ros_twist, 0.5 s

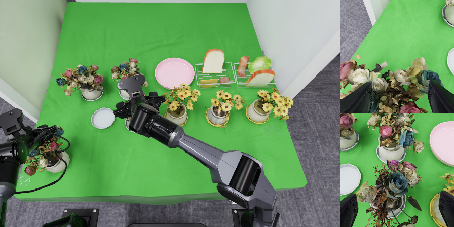R 384 83 258, 68 20 -70, 30 -95 3, 84. L 279 420 225, 54 30 -79, 48 -88 0, 57. Camera 12 -13 855, 47 -2 -88, -3 -100 1

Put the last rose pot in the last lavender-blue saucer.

right_twist: {linear: {x: 0.000, y: 0.000, z: 0.000}, angular: {x: 0.00, y: 0.00, z: 0.00}}
right_gripper: {position: 0.085}
left_twist: {linear: {x: -0.061, y: 0.017, z: -0.002}, angular: {x: -0.01, y: 0.00, z: 0.04}}
left_gripper: {position: 0.057}
